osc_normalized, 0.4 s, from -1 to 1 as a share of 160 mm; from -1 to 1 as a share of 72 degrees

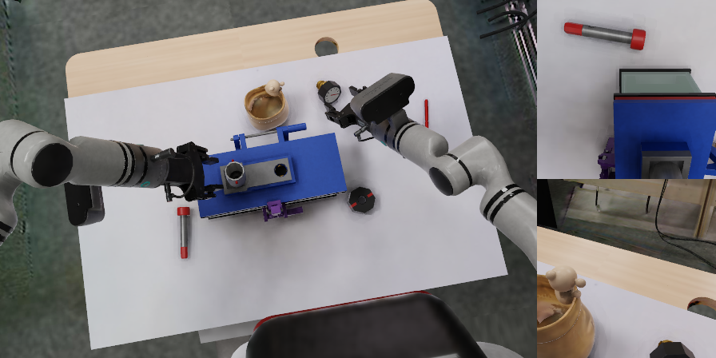R 447 -163 53, 62 29 -73, 42 -91 0, 54. L 321 99 185, 2 -50 -87, 100 2 1, 40. Camera 155 35 984, 18 -3 -98, -17 -98 0

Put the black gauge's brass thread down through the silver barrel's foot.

[0.070, 0.033, -0.069, 0.000, 0.000, 0.000, -0.70, 0.000, 0.000, 0.000, 0.000, 0.000, 0.000, -0.21]
